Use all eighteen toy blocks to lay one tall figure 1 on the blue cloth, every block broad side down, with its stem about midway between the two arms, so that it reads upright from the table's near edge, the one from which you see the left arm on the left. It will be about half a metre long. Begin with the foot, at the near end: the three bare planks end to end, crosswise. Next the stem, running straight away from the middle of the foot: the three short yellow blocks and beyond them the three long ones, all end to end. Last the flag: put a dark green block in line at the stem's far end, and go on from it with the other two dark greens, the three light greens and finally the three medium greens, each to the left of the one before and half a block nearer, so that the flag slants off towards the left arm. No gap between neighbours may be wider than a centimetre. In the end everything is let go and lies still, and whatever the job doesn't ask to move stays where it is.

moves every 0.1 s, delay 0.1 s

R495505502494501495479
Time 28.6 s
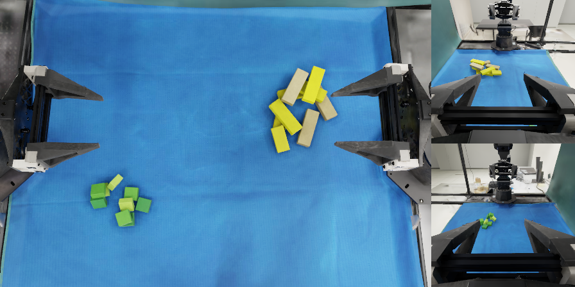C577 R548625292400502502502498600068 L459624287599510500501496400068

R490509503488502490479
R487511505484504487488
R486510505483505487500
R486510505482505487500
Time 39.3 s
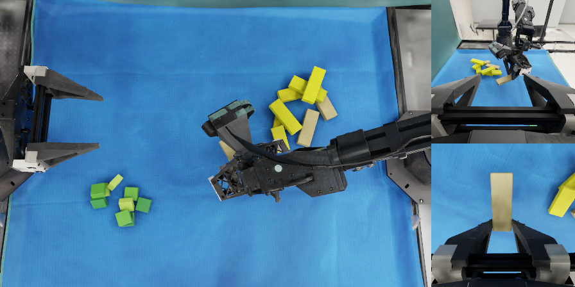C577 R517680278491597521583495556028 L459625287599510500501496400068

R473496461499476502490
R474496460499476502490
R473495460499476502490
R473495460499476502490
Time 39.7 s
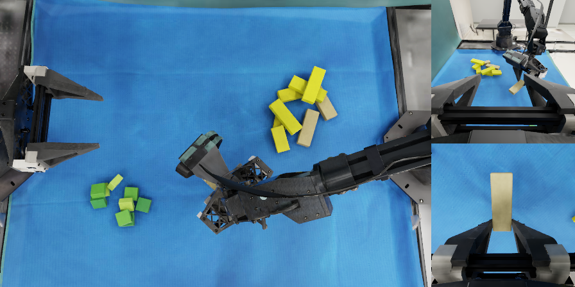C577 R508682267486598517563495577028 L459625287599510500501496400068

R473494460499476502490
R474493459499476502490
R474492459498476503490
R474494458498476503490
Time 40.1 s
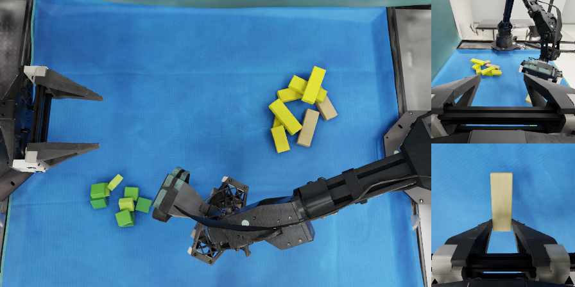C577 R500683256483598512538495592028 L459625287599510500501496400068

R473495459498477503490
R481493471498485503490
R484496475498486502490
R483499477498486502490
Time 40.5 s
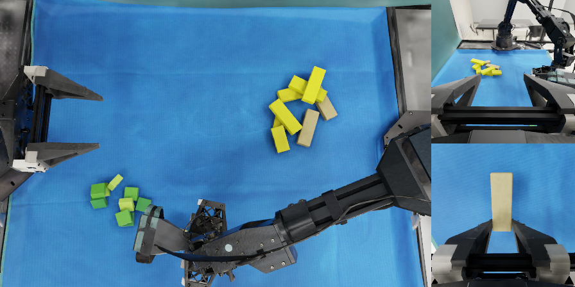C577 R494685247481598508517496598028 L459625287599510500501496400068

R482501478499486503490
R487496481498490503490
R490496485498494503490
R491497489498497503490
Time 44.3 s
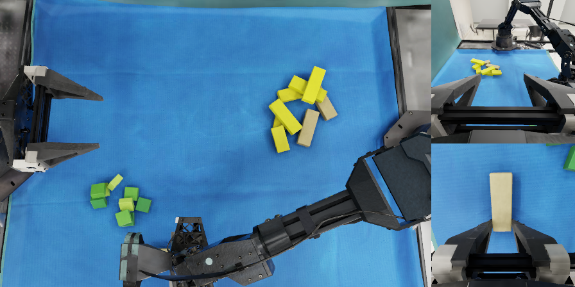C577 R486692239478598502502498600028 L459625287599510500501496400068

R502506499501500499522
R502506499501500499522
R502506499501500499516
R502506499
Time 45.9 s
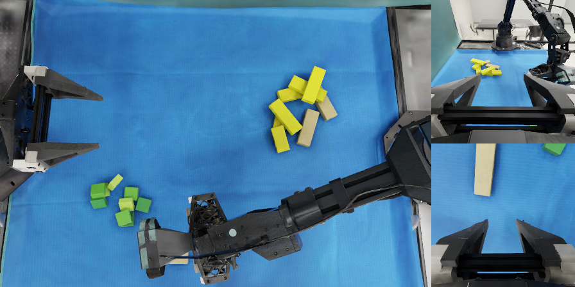C577 R498682252482598501481496598042 L459625287599510500501496400068

R518493526500493499500
R522494530500491499500
R525492535501490499500
R517493528500494499500
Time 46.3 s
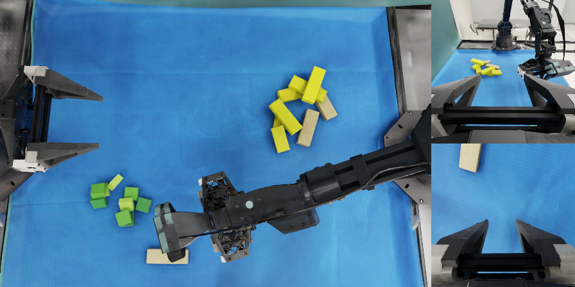C577 R505680261484599500469495595042 L459625287599510500501496400068

R518494528500494499500
R523496530500492498500
R527495535501490498500
R519497528500494498500
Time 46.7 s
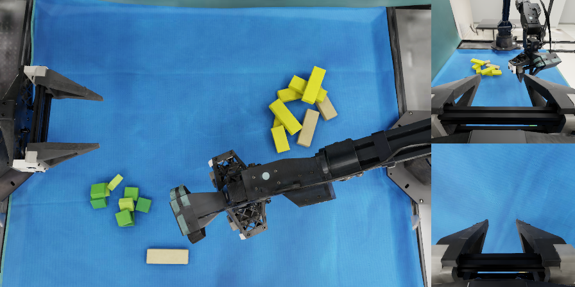C577 R511678270486599499458495591042 L459625287599510500501496400068

R519497527500494499500
R523497530500492498500
R527497534501490498500
R520499527500494498500
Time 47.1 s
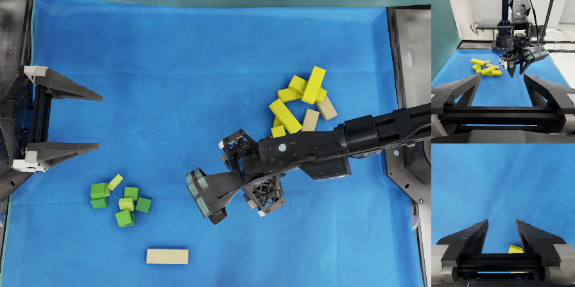C577 R517676279487599499448494585042 L459625287599510500501496400068

R522499526500494497500
R525499529501491497500
R529498534501490497500
R521500526500495497500
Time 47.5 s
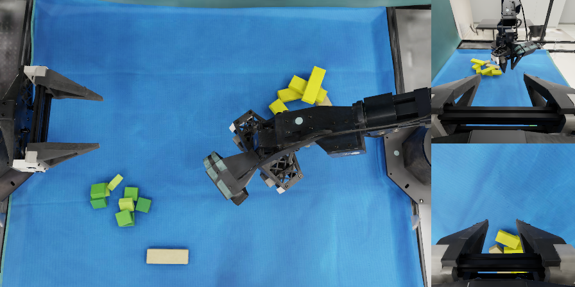C577 R523675289489599499438494578042 L459625287599510500501496400068

R522500526500495497500
R526500527500491497500
R530499533500490497500
R522501525500494497500
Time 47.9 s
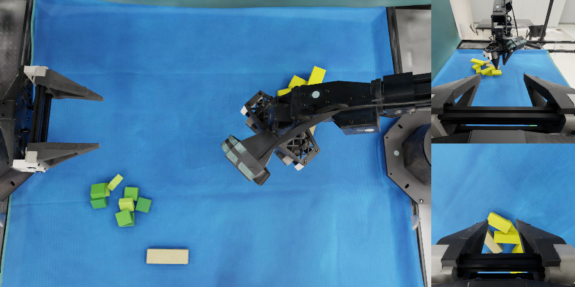C577 R530673298490599499429494570042 L459625287599510500501496400068

R523502524500494497500
R526502526500491496500
R530501533500490496500
R524502525500495496500
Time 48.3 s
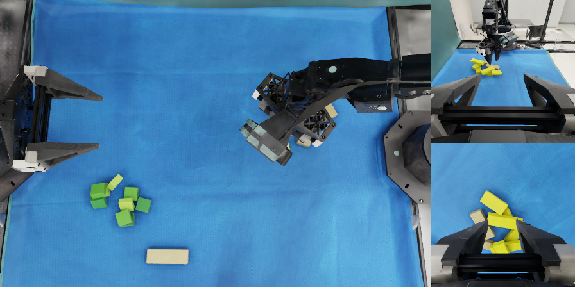C577 R536672307492600499421494562042 L459625287599510500501496400068

R524502523500494496500
R526502525500491496500
R530501532500490496500
R524502524500495497500
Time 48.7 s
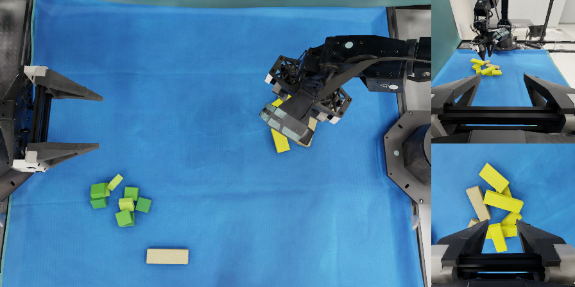C577 R543671316494600500415495552042 L459625287599510500501496400068

R524504523500494496500
R524506522499492496500
R526507524499492496500
R523506521499495497500
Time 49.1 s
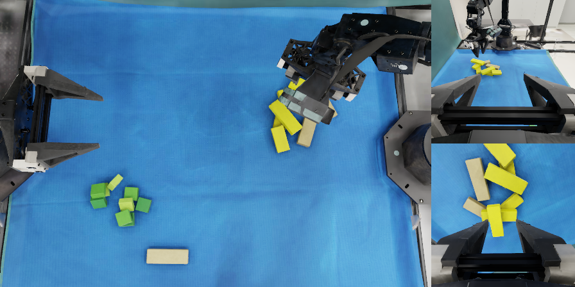C577 R549670324495600500410496544042 L459625287599510500501496400068

R517506512499496497500
R513511506499498497500
R510515502498498497500
R509517501498499497500
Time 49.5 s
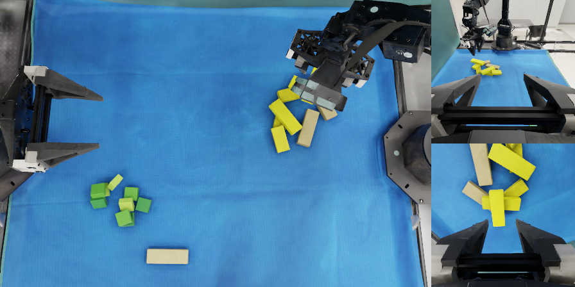C577 R552671328496600501408496539042 L459625287599510500501496400068

R509518501498500497500
R509518501498499497500
R509518501497499497500
R509518501497500497500
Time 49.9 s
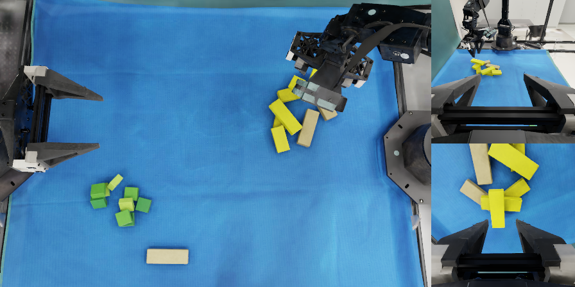C577 R552674329496600502407496538042 L459625287599510500501496400068

R509517500497500497500
R509514499498500497500
R508511498498501497500
R508510497497501497500
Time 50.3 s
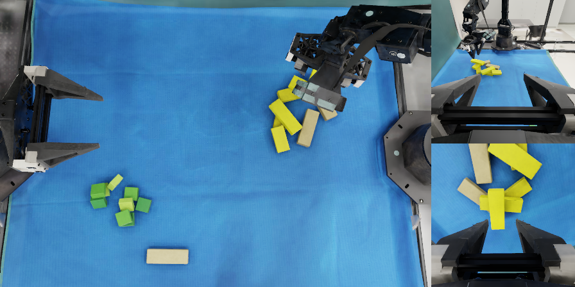C577 R552676330496600502407495537042 L459625287599510500501496400068

R508509497497501496500
R508509497497501496500
R507509498498501497500
R506507498498501498500
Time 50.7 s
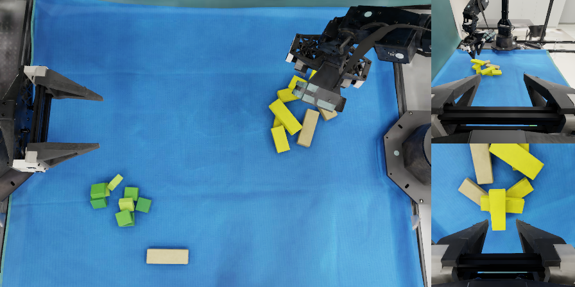C577 R553677329498600501407497537042 L459625287599510500501496400068

R504504498
R502502499
hold
hold
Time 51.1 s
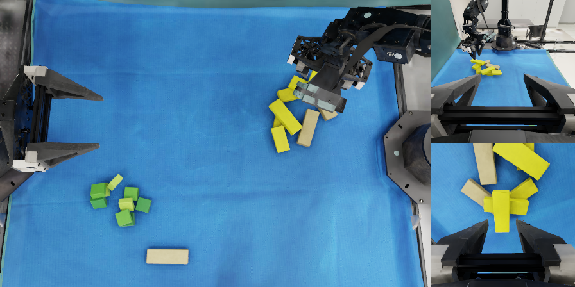C577 R554678329498600500408499538042 L459625287599510500501496400068

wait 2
R501506501
R503512500501499501500
R502510500
R501510501
R501509501
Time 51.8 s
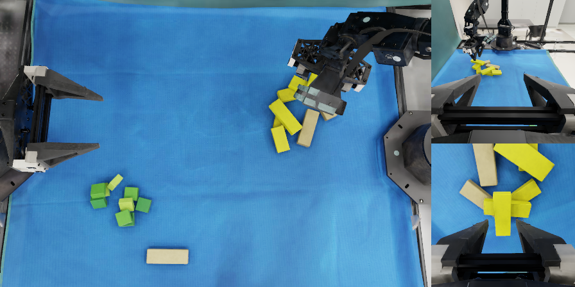C577 R555682329498600500407498538042 L459625287599510500501496400068

R500509501
R500509500
R501506500
R500505501
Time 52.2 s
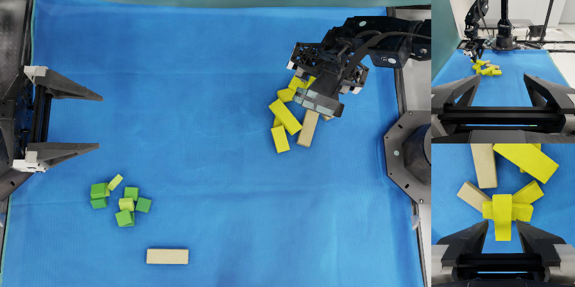C577 R555685329497600500407497538042 L459625287599510500501496400068

R499507501
R499507501
R500504501
hold
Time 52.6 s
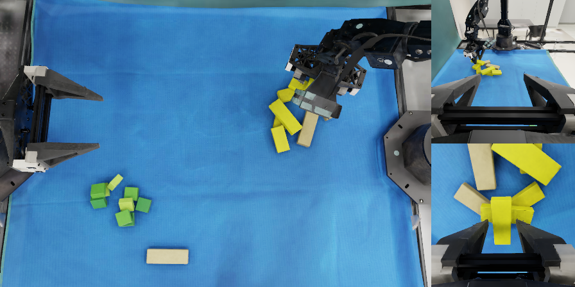C577 R555687329497600500407497538042 L459625287599510500501496400068

hold
hold
R501500500500500500472
R500499500500500500472
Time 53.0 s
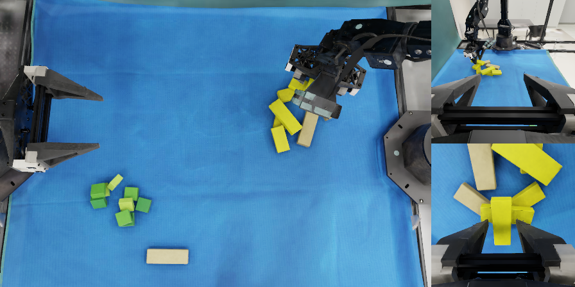C577 R555687329497600500407498538031 L459625287599510500501496400068

R500499500500500500483
R500499500500500500488
R500500500500500500488
R500499500500500500488
R500489500
R499478500
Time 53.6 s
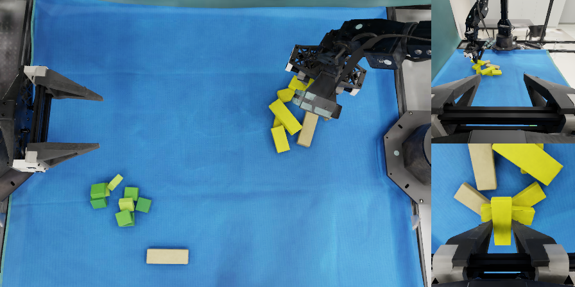C577 R555686329498600500407499538027 L459625287599510500501496400068

R484474505
R469476508
R469483507
R465495505
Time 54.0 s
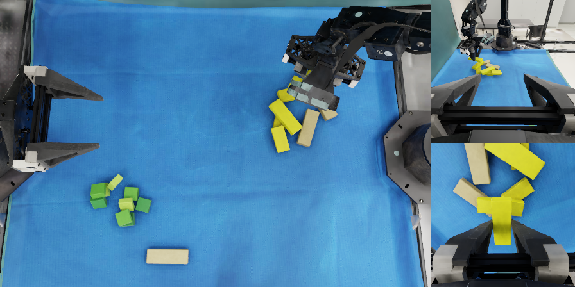C577 R550679331498600500407499538027 L459625287599510500501496400068

R461502507499499501490
R460505507
R463509507
R466512505
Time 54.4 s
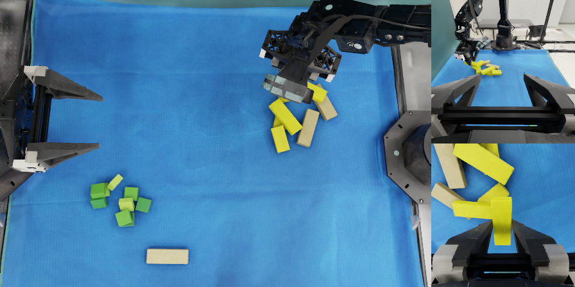C577 R538682334499600499407500537027 L459625287599510500501496400068

R470512504
R474510504
R481505502
R486505501
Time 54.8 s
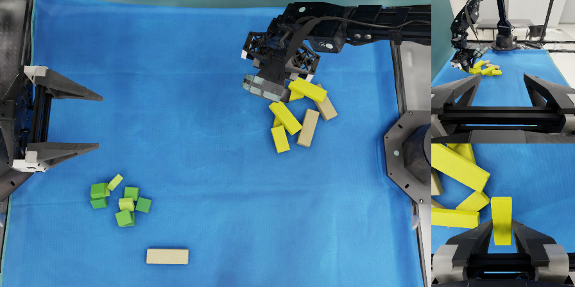C577 R532687336499600498407500537027 L459625287599510500501496400068

R488505500
R490506500
R490504500
R490504500
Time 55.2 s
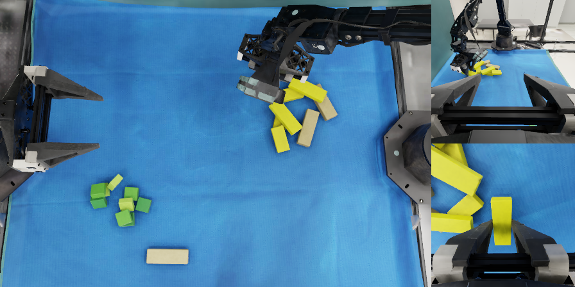C577 R531690336499600498407500537027 L459625287599510500501496400068

R490504500
R490504500
R491501500
R492499499
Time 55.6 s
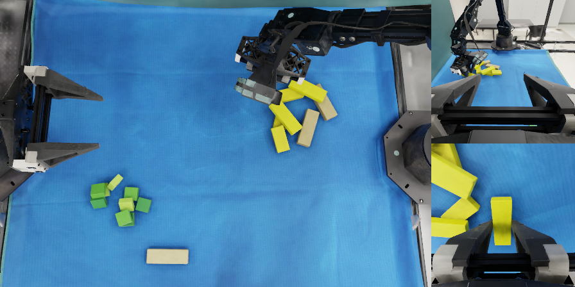C577 R530693337499600498407500537027 L459625287599510500501496400068

R492497499
R492496499
R492495499
R492495499
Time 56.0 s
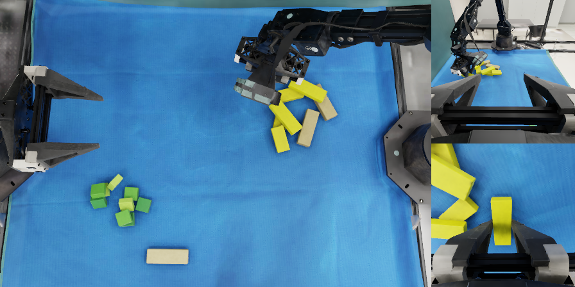C577 R529693337499600499407500537027 L459625287599510500501496400068

R495497498
R497498499
R498498500
R499498501
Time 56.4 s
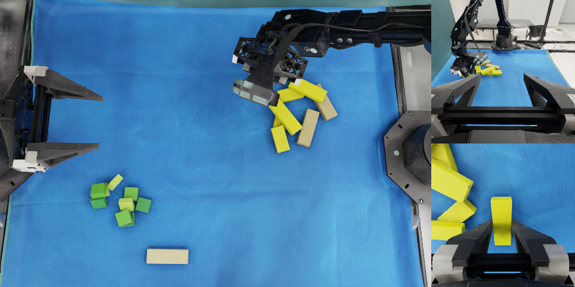C577 R528693336498600499407499537027 L459625287599510500501496400068

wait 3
R500501500
R501503500500501500490
R501503500500501500522
R502503499500501499522
